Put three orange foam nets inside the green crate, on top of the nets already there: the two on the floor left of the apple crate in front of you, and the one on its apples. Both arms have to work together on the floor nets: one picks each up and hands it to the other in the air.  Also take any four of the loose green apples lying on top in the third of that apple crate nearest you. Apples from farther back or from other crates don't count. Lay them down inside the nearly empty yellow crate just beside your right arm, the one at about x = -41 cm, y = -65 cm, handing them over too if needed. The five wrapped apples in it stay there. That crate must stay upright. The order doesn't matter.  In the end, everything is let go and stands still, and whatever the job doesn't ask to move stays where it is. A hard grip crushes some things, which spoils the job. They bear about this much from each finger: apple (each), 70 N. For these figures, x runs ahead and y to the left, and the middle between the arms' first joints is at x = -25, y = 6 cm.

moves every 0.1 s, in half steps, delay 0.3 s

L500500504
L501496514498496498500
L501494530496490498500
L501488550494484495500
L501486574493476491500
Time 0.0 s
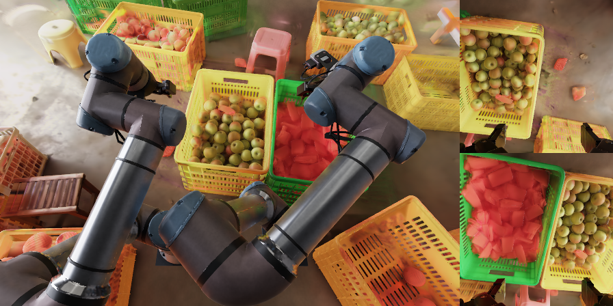C560 R576653389499588548400498501087 L449653391504588548400503502087

L498488598493470489500
L496490624491462487500
L491498650489456487500
L485510673487450485500
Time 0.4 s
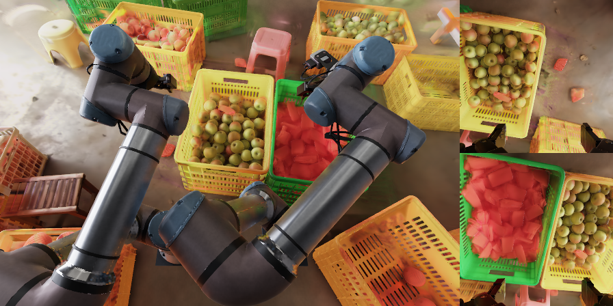C560 R576653389499588548400498501087 L449652398502589546400505495087

L477526695486444483500
L467546716484440482500
L453570733484436480500
L438598745484432480500
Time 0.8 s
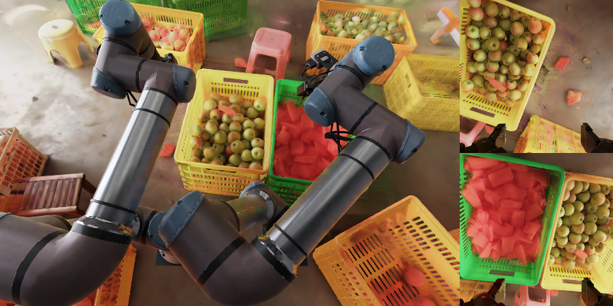C560 R576653389499588548400498501087 L448652416499591542403510476087

L447584690487446485500
L433608694487444485500
L418636699485440485500
L433614656489452487500
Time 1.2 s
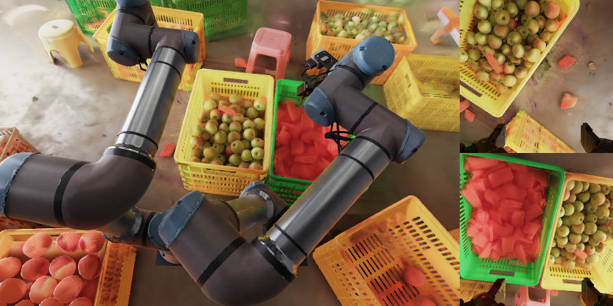C560 R576653389499588548400498501087 L443660444496594535414515451087

L413646670487446487500
L394680677487440485500
L412650640489450489500
L391688646489444487500
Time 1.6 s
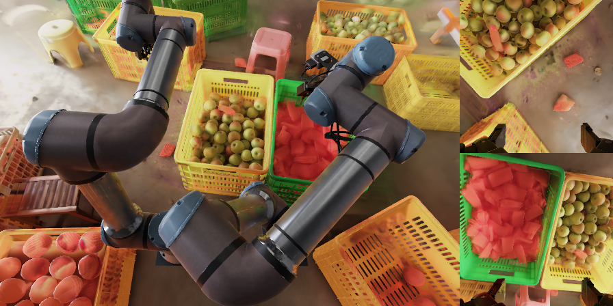C560 R576653389499588548400498501087 L434674465495596529428516432087

L373722644487438487500
L395684612491450489500
L377720611489444489500
L408666577493460491500
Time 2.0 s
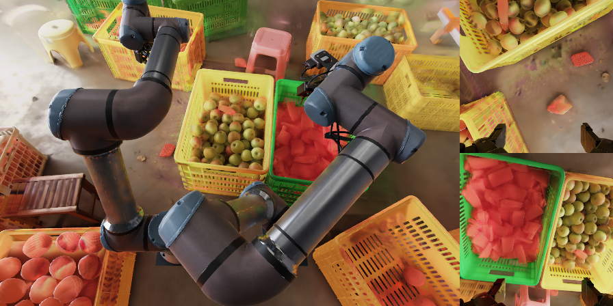C560 R576653389499588548400498501087 L422695483494597522447516417087

L388706578491452491500
L370744572489446489500
L392704554491456491500
L377738544489450491500
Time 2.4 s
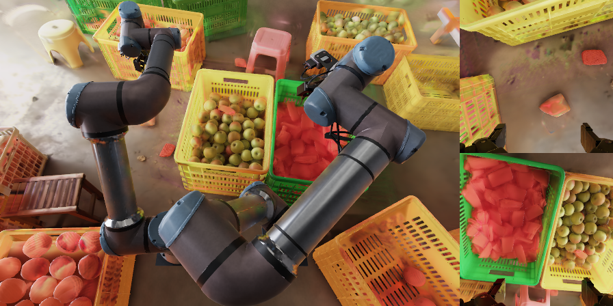C560 R576653389499588548400498501087 L409718496494598517466514407087

L409678527493462493500
L396712520491456493500
L385740509491452491500
L405698503493460493500
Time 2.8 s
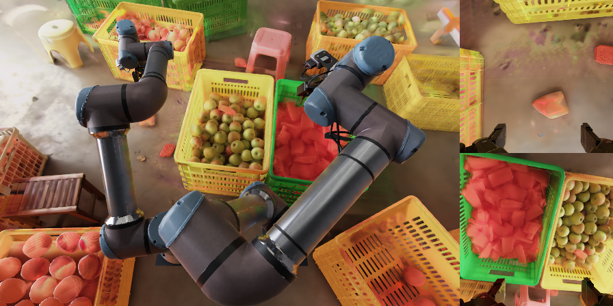C560 R576653389499588548400498501087 L395745503495599512486511402087

L398720490491456493500
L398730478491456493500
L420682478493466493500
L419692470493464493500
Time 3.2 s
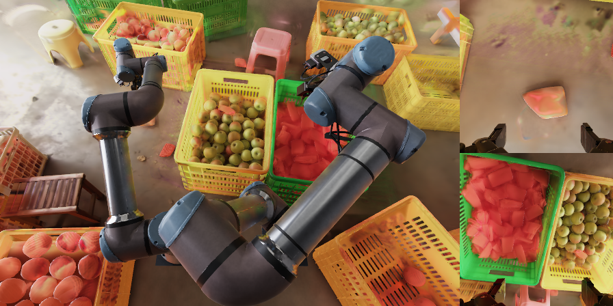C560 R576653389499588548400498501087 L383770504496600507504507400087

L423690462493464493500
L426688457492464495500
L432676453494466495500
L444650456494472495500
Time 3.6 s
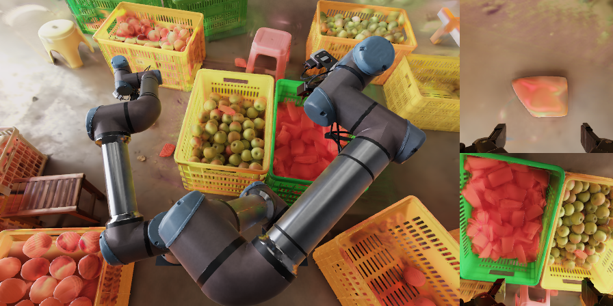C560 R576653389499588548400498501087 L373794501498600503520504402087

L459612466496480498500
L472574477498486498500
L483542486498492500500
L491524493
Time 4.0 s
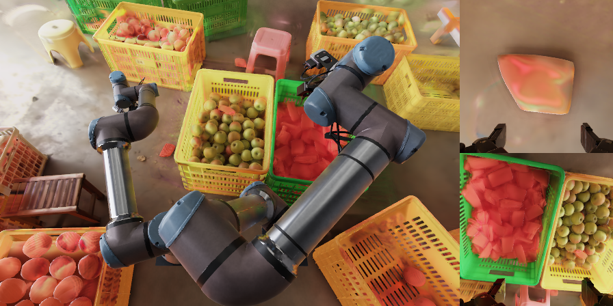C560 R576653389499588548400498501087 L365814496500600501532501405087

L494512495
L496508498
L498506498
L498504498
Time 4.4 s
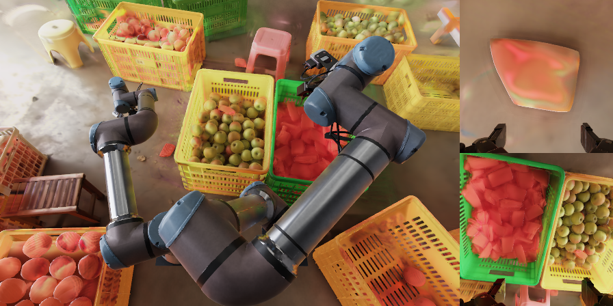C560 R576653389499588548400498501087 L363818494500600500535500406087

hold
hold
hold
L508508505
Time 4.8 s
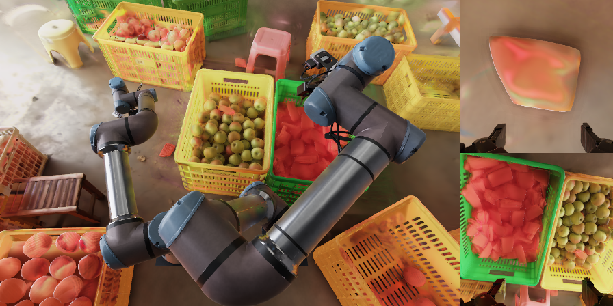C560 R576653389499588548400498501087 L363819494500600500536500407087

L515516510500504500500
L515516510
L515524510
L511532507
L508538503
L506544503
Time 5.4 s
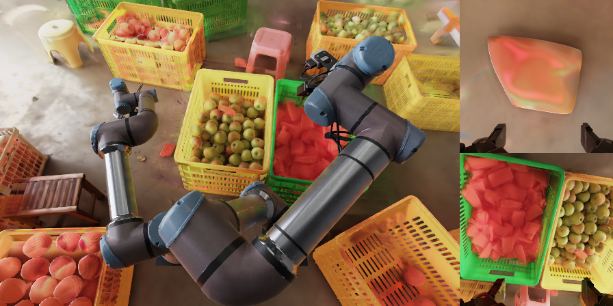C560 R576653389499588548400498501087 L364821495500600500535500406087

L504542502
L508534505
L512528505
L519518508
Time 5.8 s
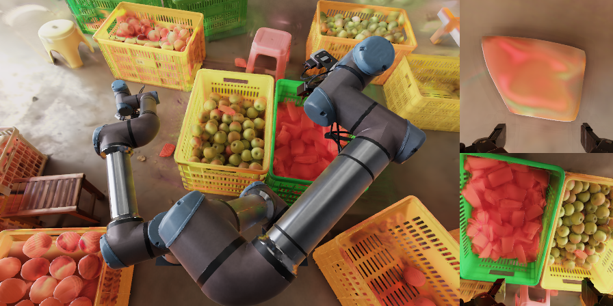C560 R576653389499588548400498501087 L365826495500600499535500406087

L525510510
L529504513
L531502513
L527500511
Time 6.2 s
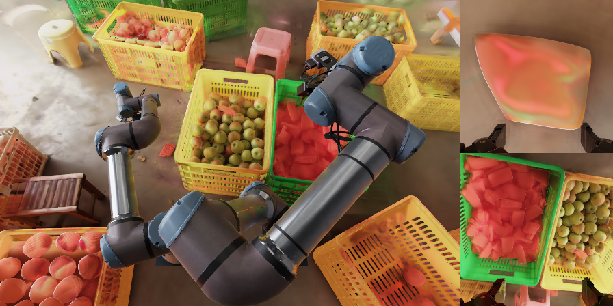C560 R576653389499588548400498501087 L366829495500600499534500406087

L525500508
L519500508
L515498508
L511496507502500500474
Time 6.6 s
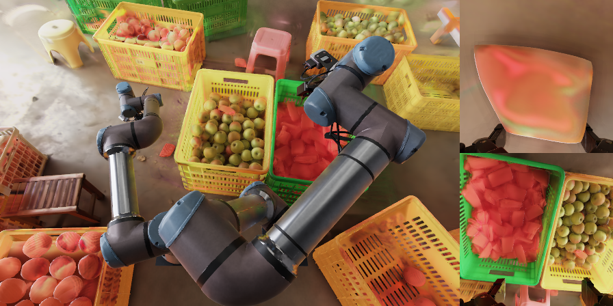C560 R576653389499588548400498501087 L369829496500600499534500406087

L507496507502500500474
L506496505502500500474
L505492507
L506492505500500498482
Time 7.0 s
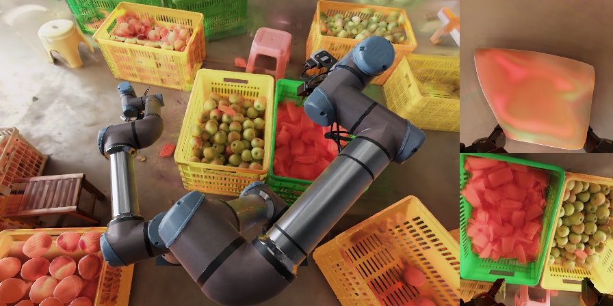C560 R576653389499588548400498501087 L370830496500600499535499406087

L503492506500500498483
L504494504500500500483
L502494504
hold
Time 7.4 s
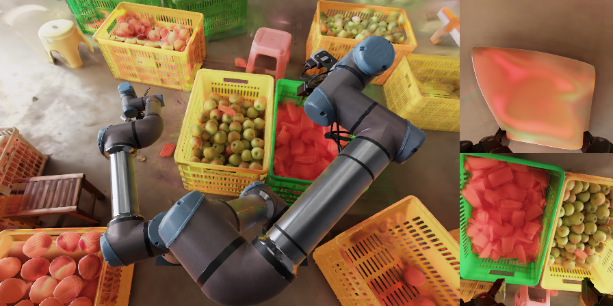C560 R576653389499588548400498501087 L371830497500600500535500406079

hold
hold
L498490498
L498478498
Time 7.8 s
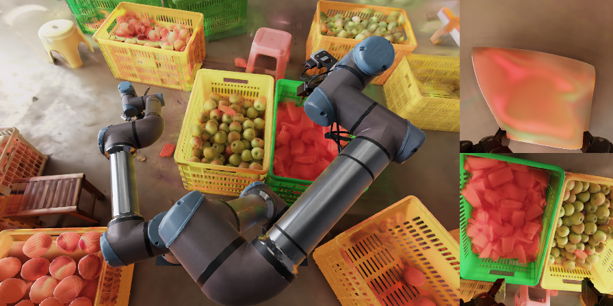C560 R576653389499588548400498501087 L371829497500600500535500406079

L498468498
L498460498
L498456498
L500456498
L500466498
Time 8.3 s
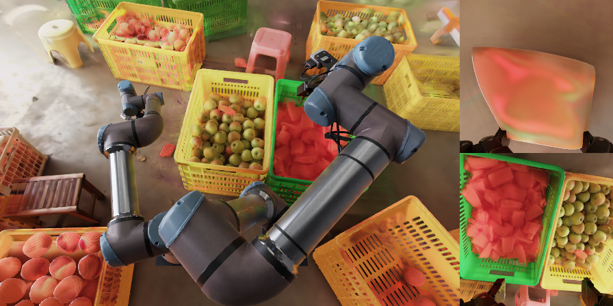C560 R576653389499588548400498501087 L371826497500600500535500406079

L500478498
L500488498
L500496498
hold
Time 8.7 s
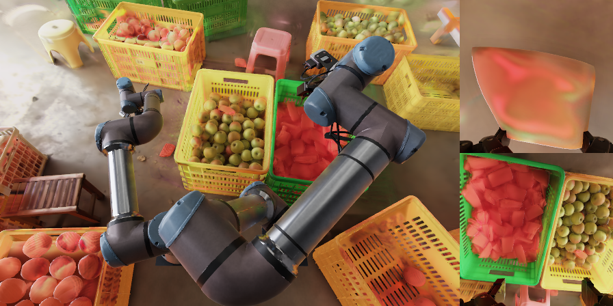C560 R576653389499588548400498501087 L371821497500600500535500406079

hold
hold
hold
L504492500500502498490
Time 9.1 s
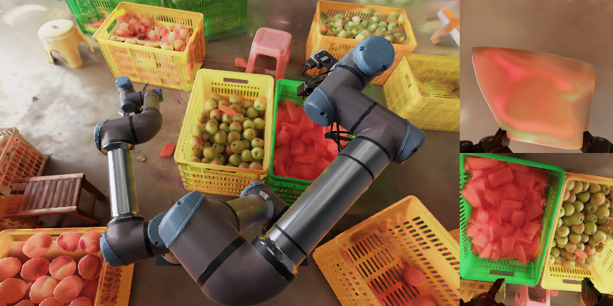C560 R576653389499588548400498501087 L371820497500600500535500406079

L520464500501506492490
L543420496499512486490
L574366487498518476490
L605312474499524468490
L637264453500530460490
L613306457499524466490
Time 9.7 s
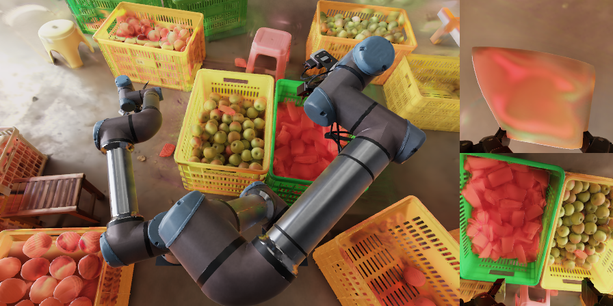C560 R576653389499588548400498501087 L374814497503600499532498405079

L631278434502528462490
L647256410502530458490
L622302421501524466490
L641276397504526460490
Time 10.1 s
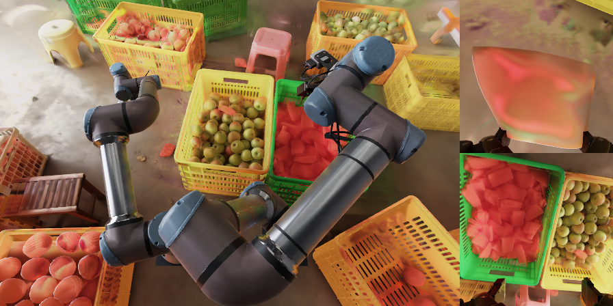C560 R576653389499588548400498501087 L388789492518598498521494402079

L604336420503518470490
L625310392505522464490
L640290365506524460490
L615330387505520468490
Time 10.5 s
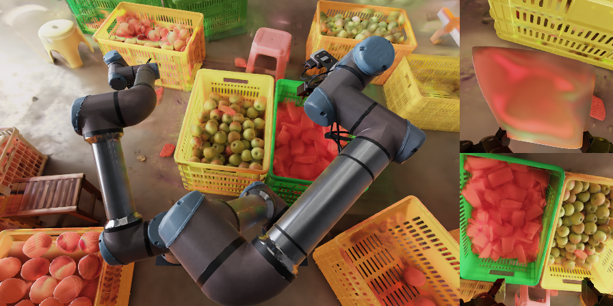C560 R576653389499588548400498501087 L404763482533594496509493401078

L625320367507520465490
L624328357507518465490
L623334351507518465490
L610352362507516469490
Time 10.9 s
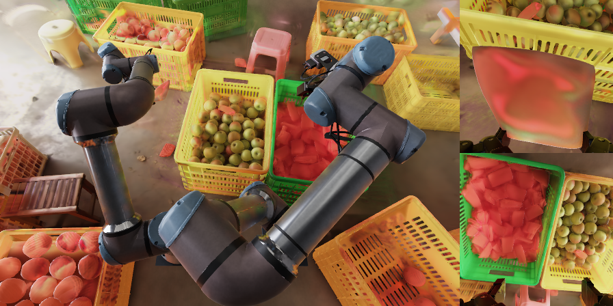C560 R576653389499588548400498501087 L419741468546588495499494400078

L585388390506512475490
L557426425504508482490
L534458455503504490490
L518478478
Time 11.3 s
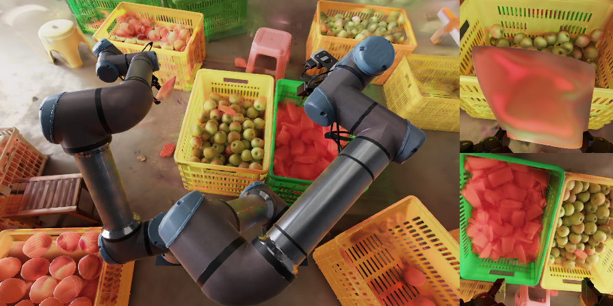C560 R576653389499588548400498501087 L433722451558581494492498400078

L509490489
L504496496
hold
hold
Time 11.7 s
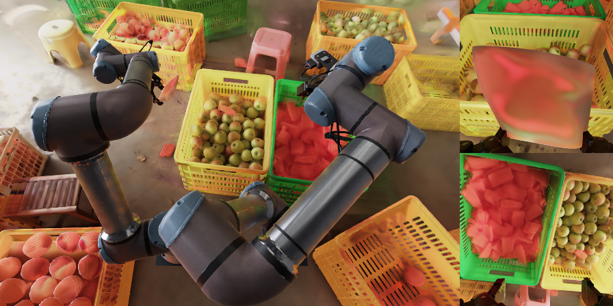C560 R576653389499588548400498501087 L437717446561579494490500400078

hold
R497500510500500502500
R484500537503498508500
R464500577504496520500
R435502626507494533500
R397510675506492547500
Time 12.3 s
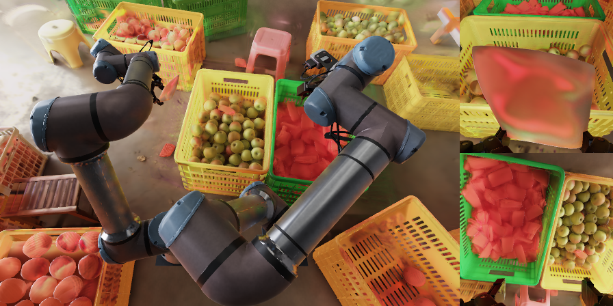C560 R576653390498588548400498501087 L437716446561579494490500400078

R349524714502490559500
R368524676499490548500
R323540690495488556500
R272562693486486561500
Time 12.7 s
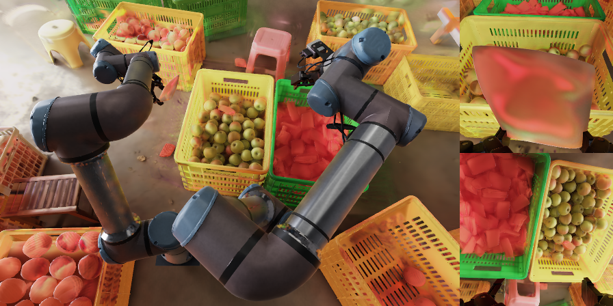C560 R567653406484585550401483498087 L437716446561579494490500400078

R306554652487488549500
R252576655478486556500
R309560608484490541500
R252582609475486548500
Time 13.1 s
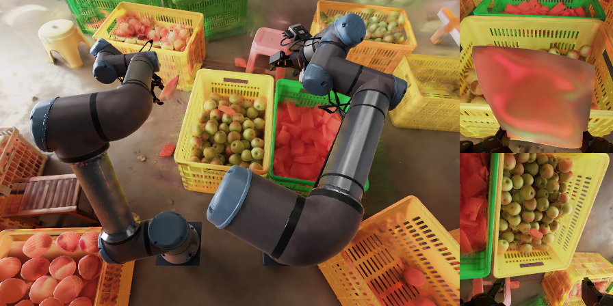C560 R545659429462580546409460494087 L437716446561579494490500400078

R308564576480490536500
R250590570470486541500
R307570548477490532500
R257594537468486535500
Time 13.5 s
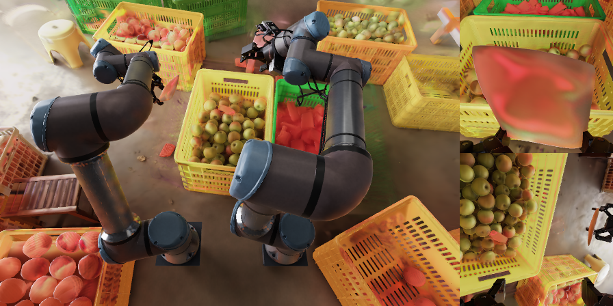C560 R519667444445574538418443494087 L437716446561579494490500400078

R313572522475490526500
R276590508469486529500
R266600493465486529500
R310582490472488523500
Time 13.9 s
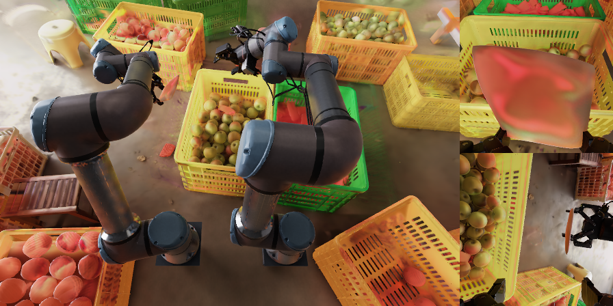C560 R493677450433569526428431497087 L437716446561579494490500400078

R321578481472488519500
R363562481479490514500
R405542485485494509500
R441528490491496505500
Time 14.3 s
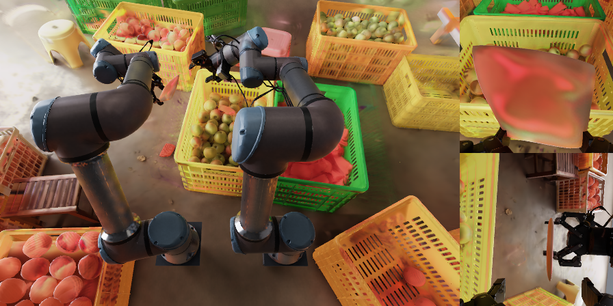C560 R468687449425564514436424503087 L437716446561579494490500400078

R468514495496498504500
R484508498
R492504499
R496502500
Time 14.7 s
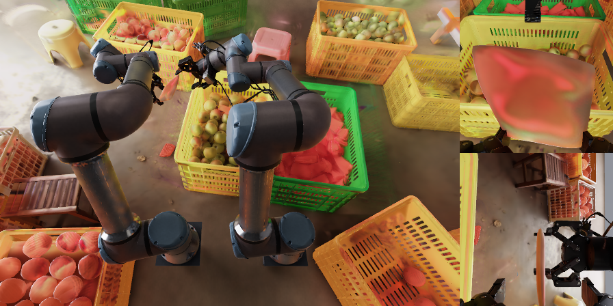C560 R457692448422562508438422506087 L437716446561579494490500400078

hold
hold
hold
R500498500500500500461
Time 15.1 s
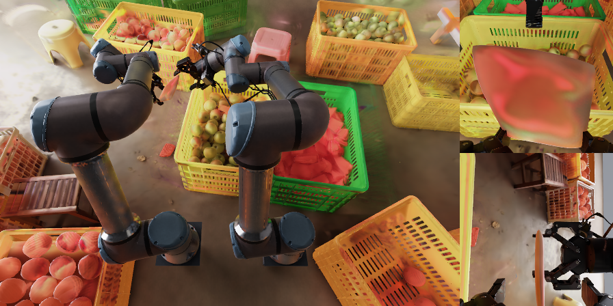C560 R456693447422562508439421506087 L437716446561579494490500400078

R500498500500500500461
R500498500500500500461
hold
R500500500500500500474
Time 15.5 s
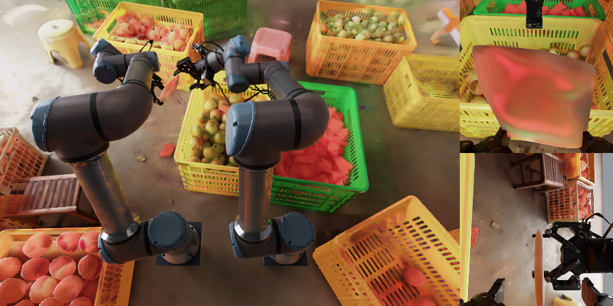C560 R456693447422561508439421506087 L437716446561579494490500400078

R500500500500500500490
hold
hold
R480516504
